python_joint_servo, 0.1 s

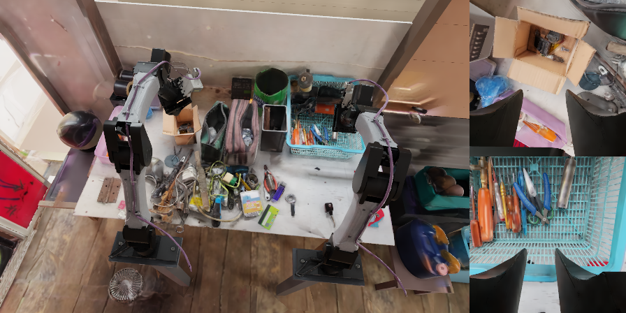R joints -7 114 90 -31 -4 -5, 487 -348 170, 58 0 -81, -1 -100 -1, 34. L joints 0 124 120 -66 16 61, 486 281 223, 35 -27 -90, -86 -47 -19, 53. Camera -179 7 1031, 50 3 -86, 9 -100 2
right.servo_j([-0.118, 1.995, 1.578, -0.534, -0.064, -0.079])
right.gripper.move(0.034)
left.servo_j([-0.003, 2.156, 2.101, -1.145, 0.277, 1.057])
left.gripper.move(0.053)

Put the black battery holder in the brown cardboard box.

finish()
